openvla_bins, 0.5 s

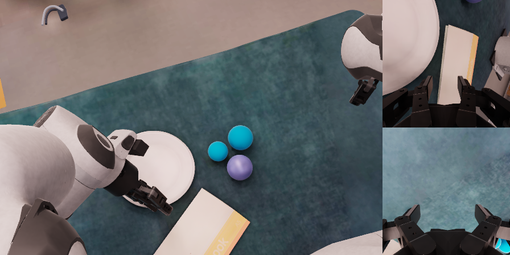R 375 -92 911, 0 42 91, -48 80 -37, 84. L -73 177 931, 59 58 55, 67 2 -74, 40. Camera 988, 0 -43 -90

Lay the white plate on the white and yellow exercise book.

128 128 128 128 128 128 253 88 114 138 126 112 69 105
